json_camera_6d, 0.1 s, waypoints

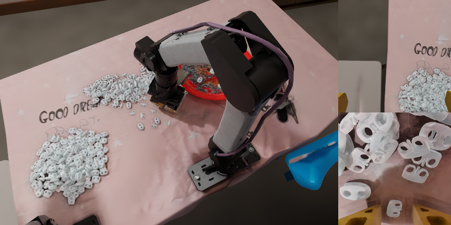R -6 -20 791, 1 49 87, 91 35 -21, 28. L -422 -25 460, -21 2 98, 90 -39 20, 94. Camera 699, 0 -47 -88
{"right": {"position": [-0.006, -0.020, 0.791], "rotation": [0.411, -0.794, 0.447, 0.911, 0.354, -0.210], "gripper": 0.028}, "left": {"position": [-0.422, -0.025, 0.460], "rotation": [-0.387, -0.920, -0.066, 0.897, -0.393, 0.204], "gripper": 0.094}}

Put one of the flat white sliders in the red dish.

{"right": {"position": [-0.007, -0.018, 0.797], "rotation": [0.403, -0.799, 0.446, 0.915, 0.351, -0.197], "gripper": 0.003}, "left": {"position": [-0.421, -0.025, 0.460], "rotation": [-0.387, -0.920, -0.066, 0.897, -0.393, 0.204], "gripper": 0.094}}
